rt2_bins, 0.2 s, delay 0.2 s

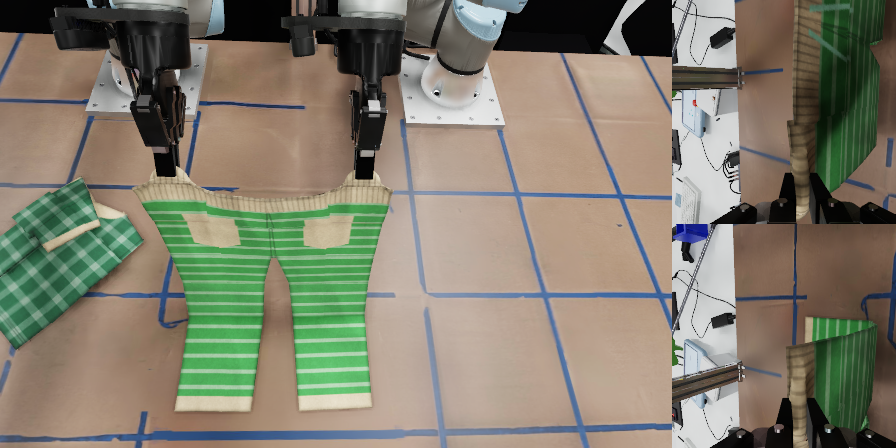R 522 -160 358, 64 1 -77, -77 0 -64, 12. L 522 81 360, 64 1 -77, -77 0 -64, 12. Camera 860 6 810, -50 7 -86, 3 100 7

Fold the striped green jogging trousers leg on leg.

0 121 128 123 128 132 128 255 121 128 123 127 131 128 254
